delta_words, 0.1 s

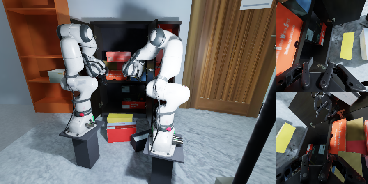R -128 311 1356, -45 60 66, -17 -79 59, 57. L -350 381 1390, 29 82 50, 16 47 -87, 57. Camera 921, 0 33 94, 100 -1 0

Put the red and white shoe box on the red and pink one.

R right 4 down 31 away 12 tipnear 4 cw 1 tipleft 1 close 1 L right 7 down 24 near 14 tipnear 3 cw 1 tipright 2 close 1
